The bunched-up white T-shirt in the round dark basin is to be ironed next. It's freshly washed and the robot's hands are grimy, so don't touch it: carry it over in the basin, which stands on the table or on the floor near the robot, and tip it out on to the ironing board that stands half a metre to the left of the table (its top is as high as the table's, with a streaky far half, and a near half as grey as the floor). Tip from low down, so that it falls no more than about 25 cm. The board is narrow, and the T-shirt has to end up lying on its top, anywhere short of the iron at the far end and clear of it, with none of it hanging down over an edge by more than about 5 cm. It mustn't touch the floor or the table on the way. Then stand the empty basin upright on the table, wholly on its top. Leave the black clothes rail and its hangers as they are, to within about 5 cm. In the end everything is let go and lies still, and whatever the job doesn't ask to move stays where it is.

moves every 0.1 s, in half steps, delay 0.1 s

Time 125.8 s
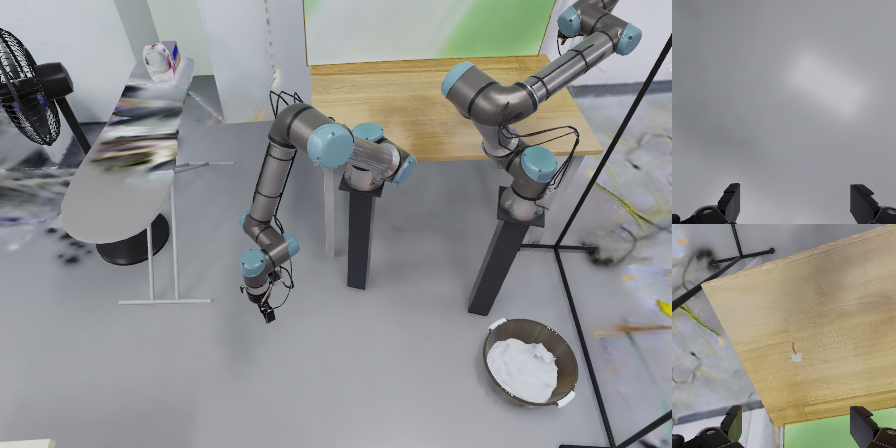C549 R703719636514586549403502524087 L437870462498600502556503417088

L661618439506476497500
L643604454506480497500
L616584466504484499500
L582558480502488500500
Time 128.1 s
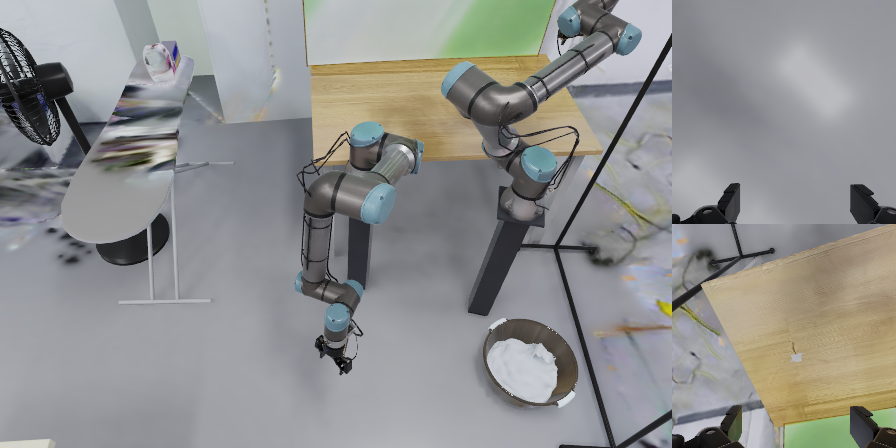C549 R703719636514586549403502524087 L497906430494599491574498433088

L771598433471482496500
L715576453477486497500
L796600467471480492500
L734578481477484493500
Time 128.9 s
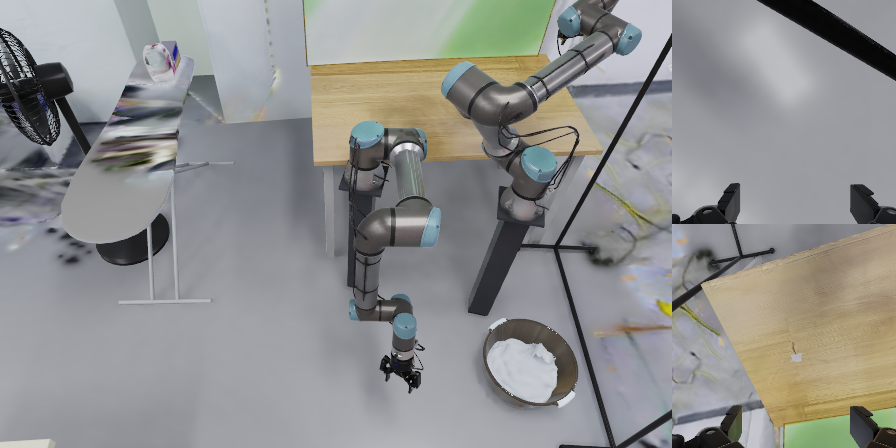C549 R703719636514586549403502524087 L558928421501595469582482446088

L802592596475476480500
L729570583481482485500
L777586630478478477500
L708564608483482482500
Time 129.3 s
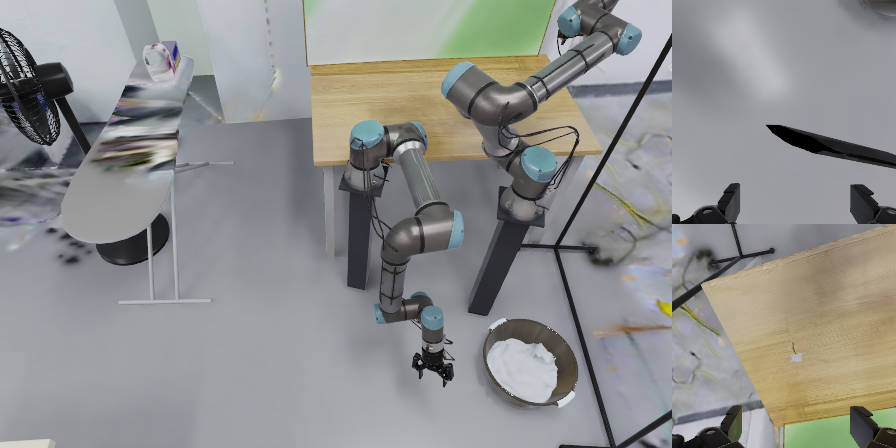C549 R703719636514586549403502524087 L587937428509592461585472455088

L744576655482478474500
L681556624487482480500
L703564666486478476500
L649548629489484481500
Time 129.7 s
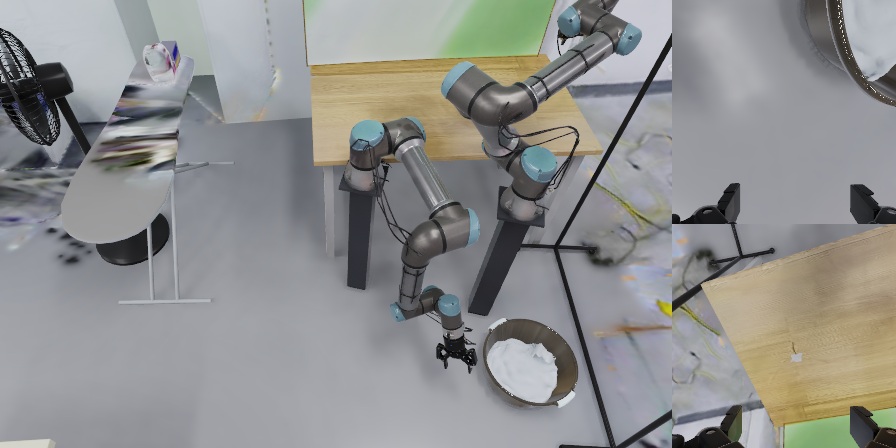C549 R703719636514586549403502524087 L617946445522587456585461465088

L662554662490482477500
L656552677490480477500
L642550679492480477500
L612540651495484481500
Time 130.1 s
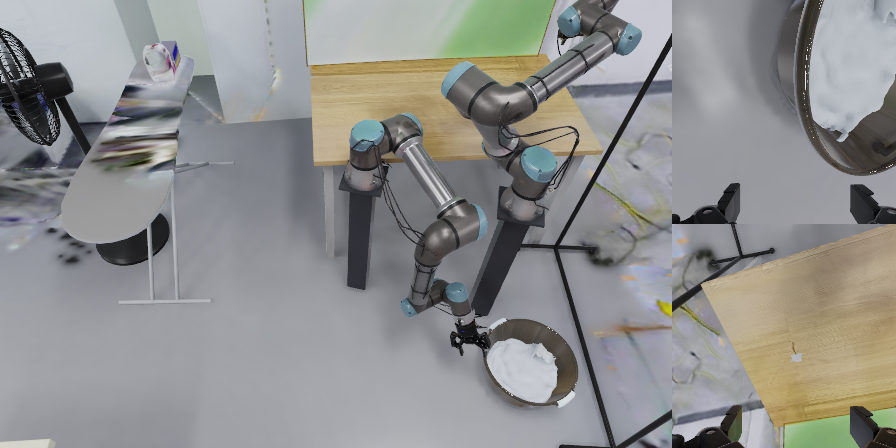C549 R703719636514586549403502524087 L637953464533582454584452474088

L575526606496488486500
L542514564499494490500
L523506533499496494500
L511502517
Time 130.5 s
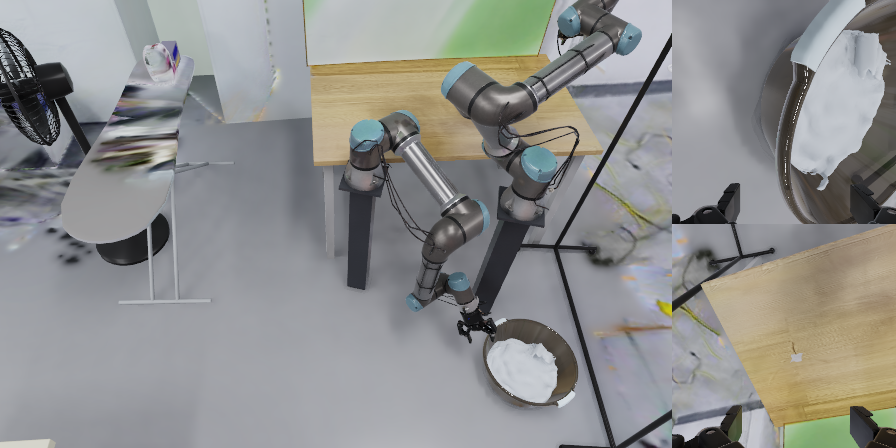C549 R703719636514586549403502524087 L648957479541579455582446479088

L505500507
L503500504
hold
hold
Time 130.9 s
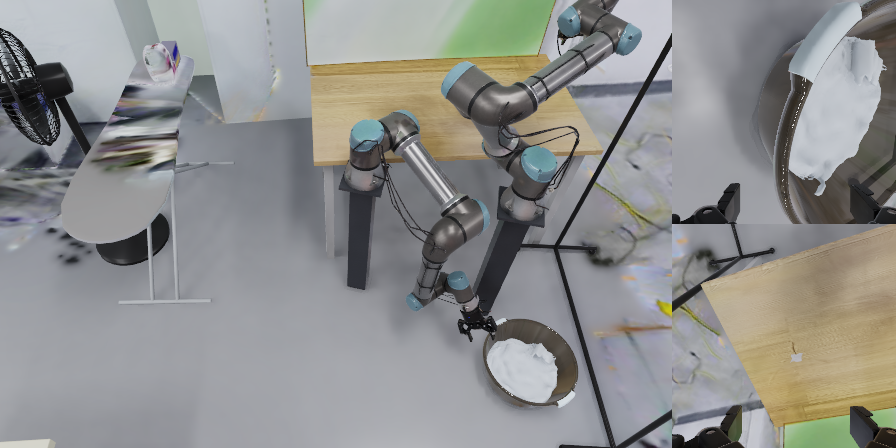C549 R703719636514586549403502524087 L649957480542579455581445480088

hold
hold
L500508490496502503489
L501518482494504503489
L500524476492506503489
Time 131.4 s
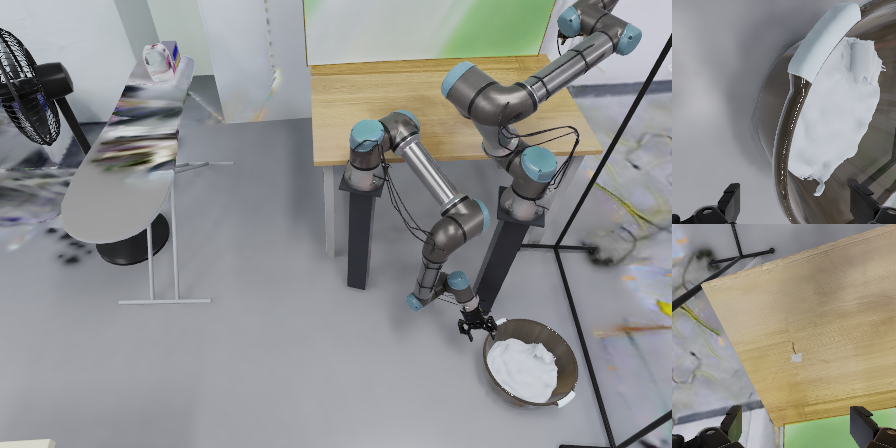C549 R703719636514586549403502524087 L649957480542578454581445480088

L502532473490508503490
L504534471486510504477
L506536471484512504479
L506536473482512505469
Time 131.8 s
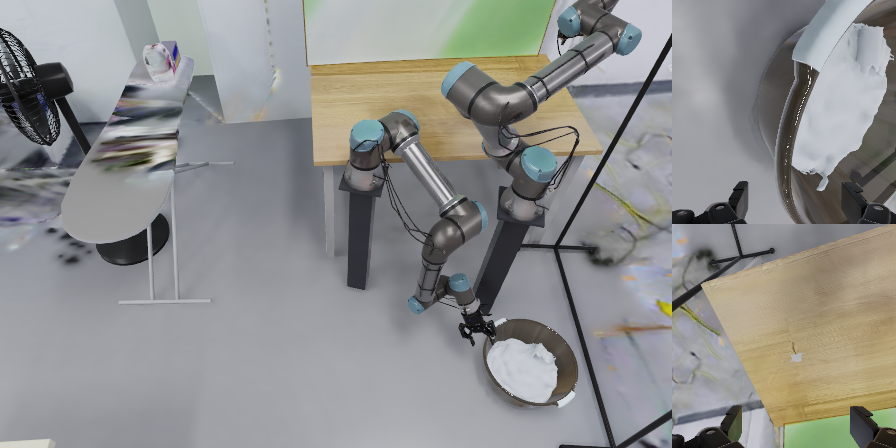C549 R703719636514586549403502524087 L649961477540577450581445480076

L507534477482512505469
L507532479484512504480
L507530481484510504489
L508526483488508504500
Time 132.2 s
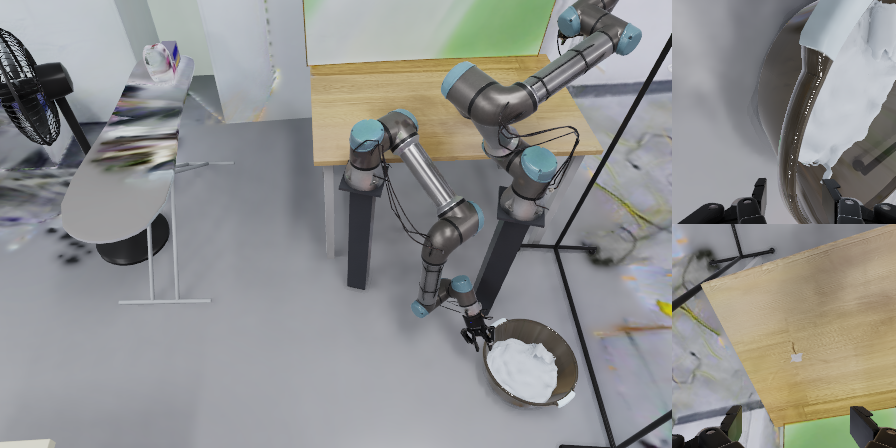C549 R703719636514586549403502524087 L650965474536574443581445480047

L508524485490508503500
L506522487492506503500
L506522489492506503500
L505520491492504503500
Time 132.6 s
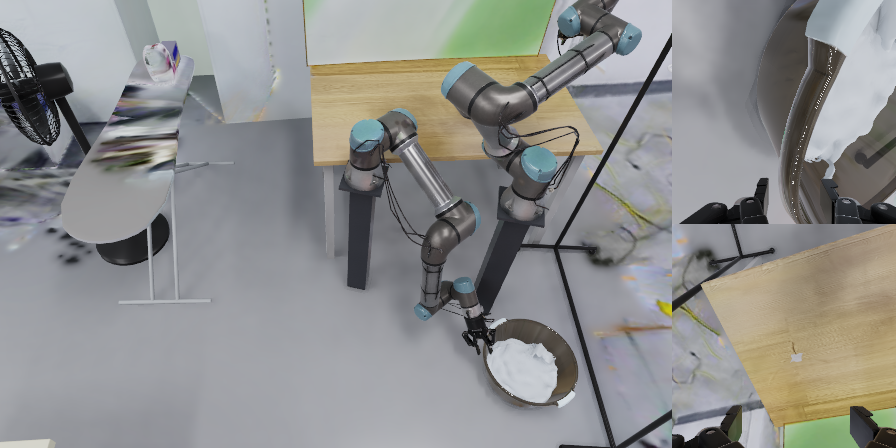C549 R703719636514586549403502524087 L651968472533571438581445480045

L505518491494504503500
L503514493494504501500
L503514493
L503512493
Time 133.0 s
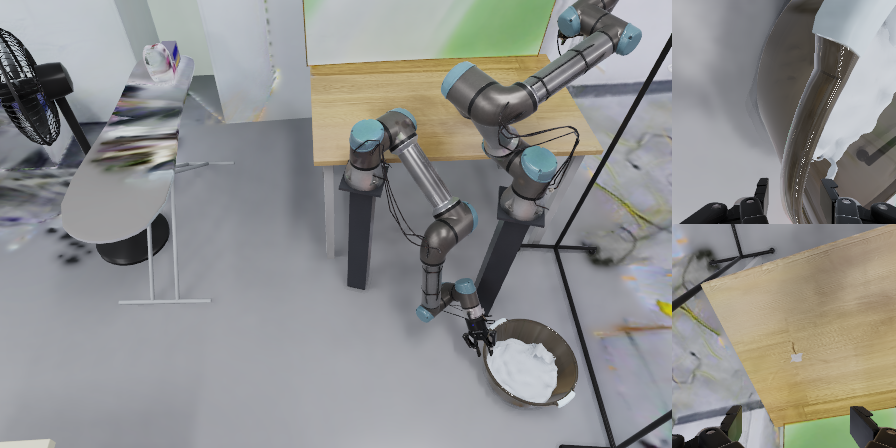C549 R703719636514586549403502524087 L652970471531570436581445480045

L503512495
L503512495
L503510495
L501510496
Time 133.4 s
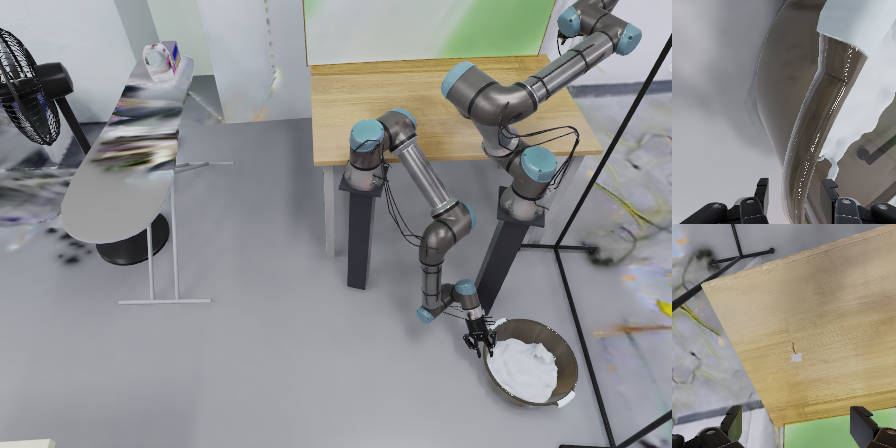C549 R703719636514586549403502524087 L652971470531569435581445480045

L501508496
L501508496
L501508496
L501508496
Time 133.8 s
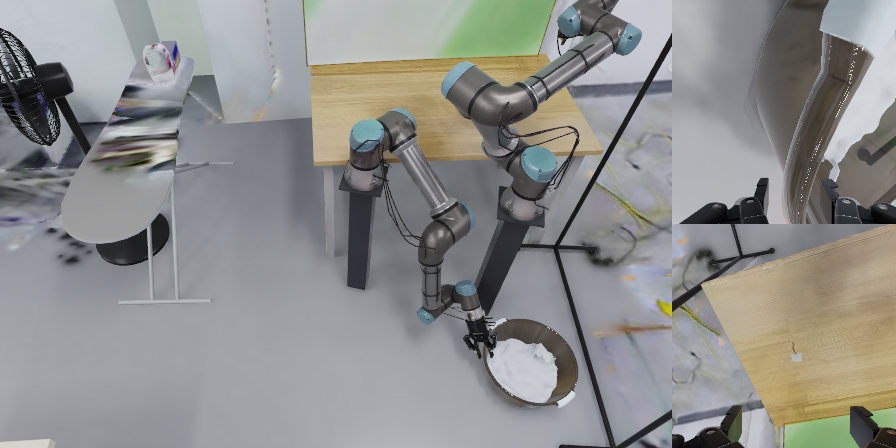C549 R703719636514586549403502524087 L653972470531569435581445480045

L501508496
L501508496
L501508496
L501508496
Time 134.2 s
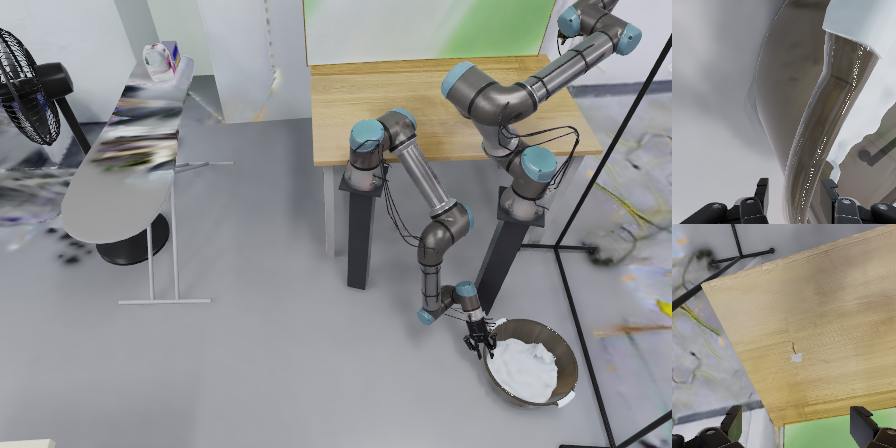C549 R703719636514586549403502524087 L653973469531569435581445480045

L501508496
L500506498
L500506498500500502460
L500504498500500502460
